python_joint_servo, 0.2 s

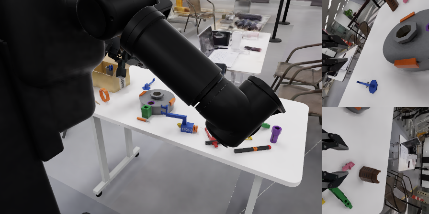R joints -7 -57 35 -109 -61 20 -25, 485 -266 128, 79 16 -59, 22 -98 4, 51. L joints -81 48 -117 -92 -57 11 -15, 582 162 167, 73 -37 -58, 8 89 -46, 23. Camera -345 -555 631, 70 48 -52, 56 -83 -1
right.servo_j([-0.130, -0.990, 0.605, -1.901, -1.063, 0.352, -0.429])
right.gripper.move(0.051)
left.servo_j([-1.420, 0.842, -2.034, -1.614, -0.987, 0.190, -0.267])
left.gripper.move(0.023)

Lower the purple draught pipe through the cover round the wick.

right.servo_j([-0.064, -1.024, 0.560, -1.873, -1.089, 0.269, -0.449])
right.gripper.move(0.050)
left.gripper.move(0.022)
